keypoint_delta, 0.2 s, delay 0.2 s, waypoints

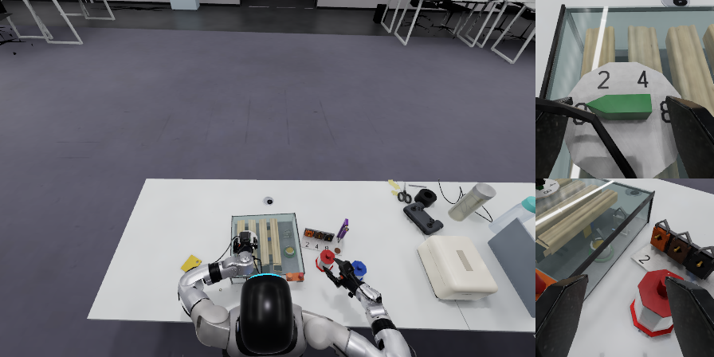R 246 873 329, -50 40 77, 84 0 55, 49. L -75 923 452, -5 57 82, 100 1 6, 62. Camera 1027, 1 76 65, 100 -2 0

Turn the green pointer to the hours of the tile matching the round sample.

R500500500495500497502500502 L499506503501500498501501499
